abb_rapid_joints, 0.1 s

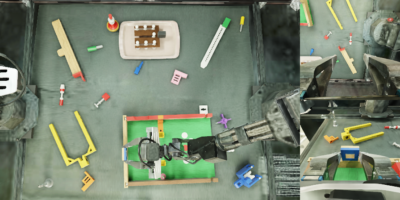R joints 21 24 31 31 -35 -18, -142 57 72, -6 92 -39, 100 6 -1, 38. L joints -2 -32 9 0 111 87, 1 295 337, 0 -1 -100, -2 100 -1, 51. Camera -116 -4 858, 18 -2 -98, 0 -100 2
T_ROB_R: MoveAbsJ [21.2,23.7,30.7,31.2,-34.7,-18.4], vmax, fine, tool0;
T_ROB_R: g_MoveTo 37.9;
T_ROB_L: MoveAbsJ [-1.8,-32.0,9.2,-0.1,111.2,87.1], vmax, fine, tool0;
T_ROB_L: g_MoveTo 50.8;

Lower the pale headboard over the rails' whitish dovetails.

T_ROB_R: MoveAbsJ [21.0,23.8,30.7,31.1,-34.5,-18.5], vmax, fine, tool0;
T_ROB_R: g_MoveTo 0.0;
